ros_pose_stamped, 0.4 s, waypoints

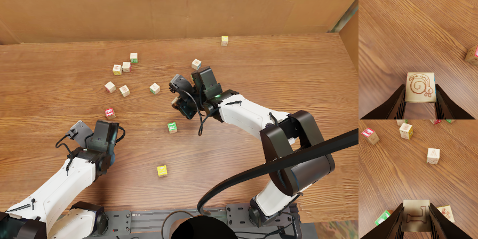R 376 -14 100, 40 56 -73, 80 -60 -3, 29. L 252 281 69, 49 46 -74, 71 -70 4, 30. Camera -16 5 815, 42 -3 -91, -5 -100 1
right_pose: {position: {x: 0.3762, y: -0.0139, z: 0.1002}, orientation: {x: -0.835, y: -0.408, z: -0.324, w: 0.176}}
right_gripper: {position: 0.0289}
left_pose: {position: {x: 0.2518, y: 0.2808, z: 0.0692}, orientation: {x: -0.858, y: -0.368, z: -0.337, w: 0.122}}
left_gripper: {position: 0.0300}

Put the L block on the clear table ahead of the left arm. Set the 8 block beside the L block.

right_pose: {position: {x: 0.3490, y: 0.1630, z: 0.0973}, orientation: {x: -0.782, y: -0.500, z: -0.306, w: 0.211}}
right_gripper: {position: 0.0000}
left_pose: {position: {x: 0.2418, y: 0.3428, z: 0.0846}, orientation: {x: -0.847, y: -0.508, z: -0.155, w: -0.022}}
left_gripper: {position: 0.0000}
